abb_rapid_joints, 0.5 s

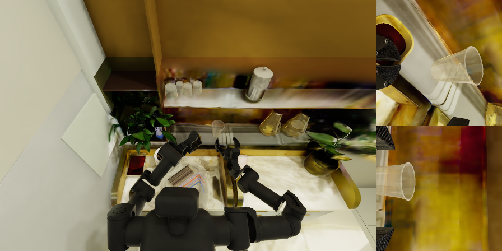R joints -21 -73 46 -119 -61 -17 -37, 569 -295 312, 100 8 1, 9 -100 0, 105. L joints -44 1 -38 -105 11 79 -10, 574 -119 249, 62 -54 -57, -73 -66 -17, 5. Camera -99 -36 1255, 63 -1 -77, -1 -100 0
T_ROB_R: MoveAbsJ [-21.3,-73.5,46.5,-118.8,-60.8,-17.2,-37.0], vmax, fine, tool0;
T_ROB_R: g_MoveTo 105.2;
T_ROB_L: MoveAbsJ [-44.5,0.7,-37.7,-104.8,11.0,78.8,-10.1], vmax, fine, tool0;
T_ROB_L: g_MoveTo 5.3;

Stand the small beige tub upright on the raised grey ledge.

T_ROB_L: MoveAbsJ [-59.5,0.6,-43.4,-82.2,40.6,70.0,15.2], vmax, fine, tool0;
T_ROB_L: g_MoveTo 0.0;
